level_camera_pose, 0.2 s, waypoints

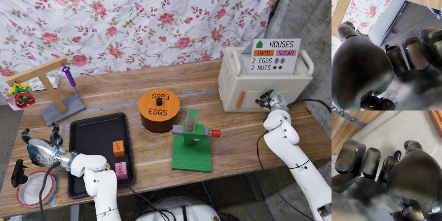R 435 746 638, -34 67 66, -88 1 -47, 15, tips 3 -159 236, 4 -183 238, 9 -149 145, 31 -153 139, 49 -153 126. L -469 687 433, -35 27 90, -93 0 -36, 82, tips -42 127 229, -44 223 226, -17 158 128, 3 162 122, 21 171 111. Camera 885, 0 80 61, 100 0 0
R609686410466567566412501453015t500500500i500500500m500500500r500500500l500500500 L383672358465527590407500464082t500500500i500500500m500500500r500500500l500500500

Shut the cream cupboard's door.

R608682403466567565412501453015 L377665365451512586413499451083i500499500
